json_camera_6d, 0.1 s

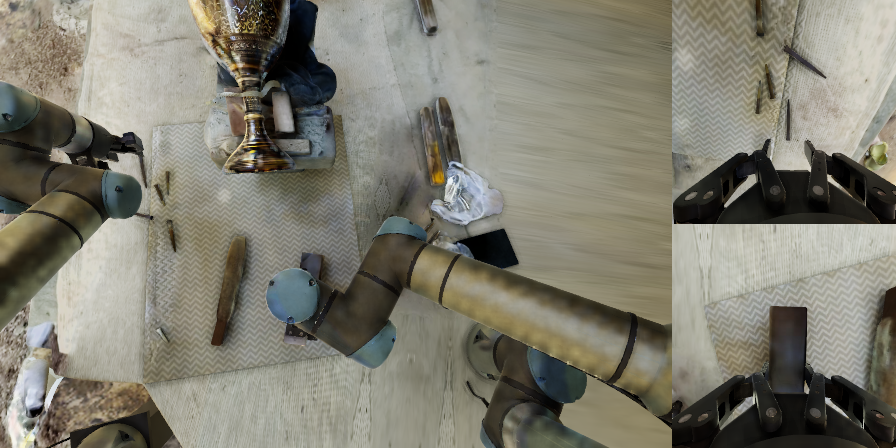R -69 168 719, -4 23 97, -99 -13 -1, 57. L -518 -173 751, -8 0 100, -96 25 -8, 56. Camera 820, 11 -21 -97
{"right": {"position": [-0.069, 0.168, 0.719], "rotation": [-0.122, 0.966, -0.230, -0.992, -0.128, -0.012], "gripper": 0.057}, "left": {"position": [-0.518, -0.173, 0.751], "rotation": [0.251, 0.968, 0.023, -0.964, 0.252, -0.080], "gripper": 0.056}}

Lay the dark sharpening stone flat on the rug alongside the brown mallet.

{"right": {"position": [-0.071, 0.167, 0.718], "rotation": [-0.122, 0.966, -0.229, -0.992, -0.129, -0.012], "gripper": 0.017}, "left": {"position": [-0.518, -0.173, 0.751], "rotation": [0.252, 0.967, 0.023, -0.964, 0.253, -0.079], "gripper": 0.056}}
